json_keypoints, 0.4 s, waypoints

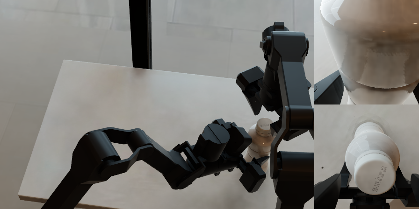R 356 -213 193, 0 0 -100, -79 -61 0, 63. L 357 -210 81, 57 -75 -34, -79 -61 1, 52. Camera -385 -87 1173, 61 10 -79, 15 -99 0
{"right": {"points": [355.9, -213.8, 312.9, 388.8, -188.0, 193.0, 323.0, -238.7, 192.8]}, "left": {"points": [287.9, -120.1, 121.3, 328.2, -231.8, 81.3, 385.3, -187.6, 80.7]}}

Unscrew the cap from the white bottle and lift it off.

{"right": {"points": [358.5, -213.4, 302.4, 390.3, -187.5, 182.1, 324.0, -238.6, 182.7]}, "left": {"points": [287.9, -120.1, 121.6, 334.6, -226.8, 81.3, 378.9, -192.6, 80.9]}}
